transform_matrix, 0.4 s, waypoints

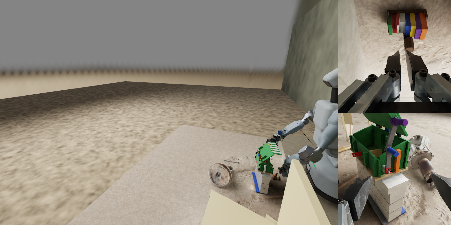R 382 -229 332, 46 86 -22, 89 -44 13, 79. L 258 -78 100, 12 -58 -80, 98 20 0, 9. Camera 602 1836 1219, 44 -86 -28, -89 -45 0
right matrix: -0.014 0.889 0.458 0.382 0.256 -0.440 0.861 -0.229 0.967 0.129 -0.221 0.332; gripper: 0.079
left matrix: -0.160 0.979 0.123 0.258 0.788 0.202 -0.582 -0.078 -0.595 0.004 -0.804 0.100; gripper: 0.009

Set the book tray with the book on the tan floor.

right matrix: -0.013 0.889 0.457 0.382 0.255 -0.440 0.861 -0.229 0.967 0.127 -0.221 0.332; gripper: 0.080
left matrix: -0.124 0.980 0.156 0.265 0.603 0.199 -0.773 -0.058 -0.788 -0.001 -0.615 0.095; gripper: 0.008
